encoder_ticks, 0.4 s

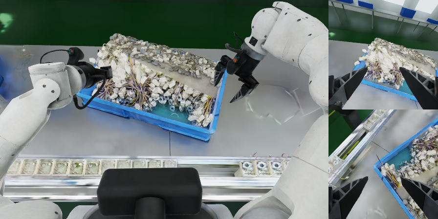R joints -142 61 112 -63 67 -35 81, 465 -243 254, -21 30 -93, 82 57 0, 80. L joints 52 -36 -63 -119 -115 43 62, 517 195 280, 76 -20 -61, -9 -97 20, 80. Camera -5 -6 850, 55 -3 -84, -1 -100 3
436,2738,3327,1327,2807,1651,2964,80,2642,1640,1336,692,739,2540,2748,80

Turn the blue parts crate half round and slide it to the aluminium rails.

436,2738,3327,1327,2807,1651,2964,80,2514,1689,1479,704,624,2577,2941,80
